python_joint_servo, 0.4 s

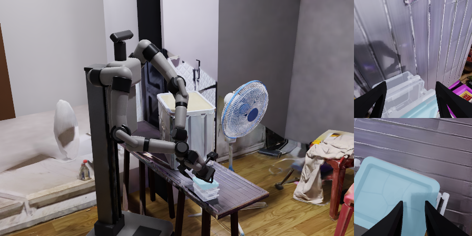R joints -5 23 -21 -93 -21 28 -57, 492 -85 106, 21 54 -81, 93 -37 -1, 26. L joints -49 -7 -105 -57 -84 -34 -59, 397 0 73, 48 32 -82, 55 62 56, 60. Camera 890 -1583 993, -33 88 -34, 94 35 0
right.servo_j([-0.091, 0.407, -0.359, -1.615, -0.368, 0.486, -0.991])
right.gripper.move(0.026)
left.servo_j([-0.862, -0.120, -1.835, -0.988, -1.461, -0.598, -1.031])
left.gripper.move(0.060)

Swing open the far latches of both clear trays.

left.servo_j([-0.835, -0.186, -1.812, -0.878, -1.506, -0.630, -0.963])
